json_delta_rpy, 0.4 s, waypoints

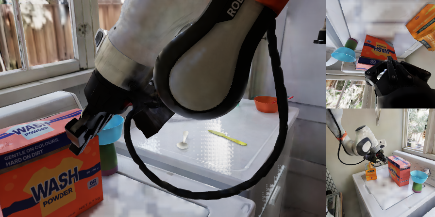R 496 192 222, 53 18 -83, -32 95 0, 0. Camera 92 458 462, 58 -74 -34, -78 -62 0

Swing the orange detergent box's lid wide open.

{"arm": {"position": {"x": 22.1, "y": -6.4, "z": -20.5}, "rotation": {"roll": 1.1, "pitch": -1.6, "yaw": -0.4}}}
